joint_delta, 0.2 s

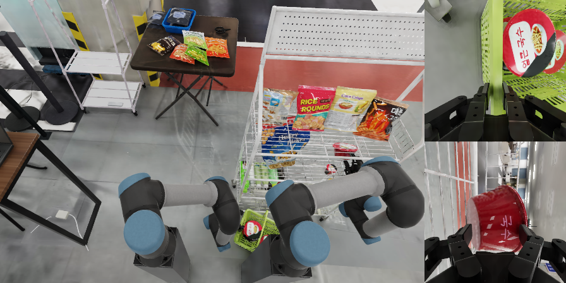R joints -251 2 78 -231 -17 243, 550 -700 714, 99 8 -14, 14 0 99, 65. L joints -244 40 53 -198 -106 -43, 256 -134 188, -15 -35 -93, -36 -85 38, 17. Camera -165 48 1849, 56 2 -83, 6 -100 2

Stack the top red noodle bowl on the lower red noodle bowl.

R500503489482503525501 L500500500500500500483
